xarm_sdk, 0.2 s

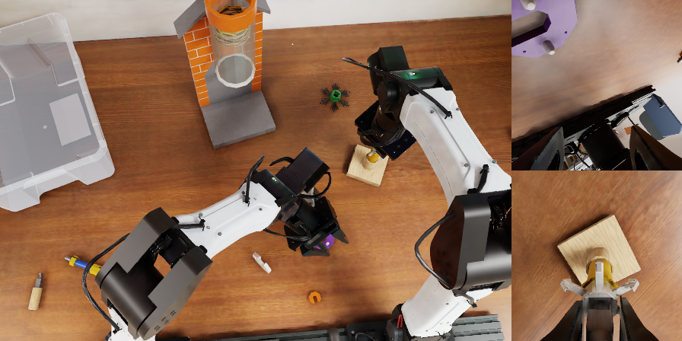R 362 -248 121, 9 -12 -99, -81 -59 0, 22. L 178 -140 76, -39 -64 -67, 38 -77 52, 42. Camera 23 29 893, 37 -3 -93, -8 -100 0
right.set_servo_cartesian([361.9, -248.5, 121.1, -180.0, -8.4, -54.0])
right.set_gripper_position(186)
left.set_servo_cartesian([178.4, -139.9, 75.9, 142.1, 32.5, 3.6])
left.set_gripper_position(359)

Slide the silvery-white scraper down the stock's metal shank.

right.set_servo_cartesian([360.7, -249.7, 120.1, -180.0, -7.6, -42.1])
right.set_gripper_position(171)
left.set_servo_cartesian([154.8, -136.8, 83.2, 153.3, 31.5, 7.0])
left.set_gripper_position(353)
